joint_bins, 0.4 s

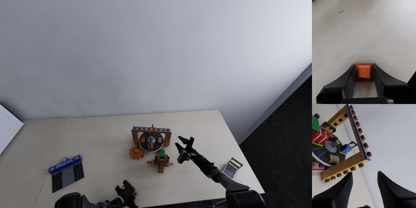R joints 4 86 -27 -40 -50 -37, 361 -168 210, 82 55 -18, 40 -33 85, 45. L joints -71 90 -5 -36 -27 6, 129 120 15, 44 -38 -81, -65 -76 1, 31. Camera -40 7 971, 69 -4 -72, -3 -100 2

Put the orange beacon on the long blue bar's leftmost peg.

128 128 128 128 128 128 114 130 112 125 100 144 160 47
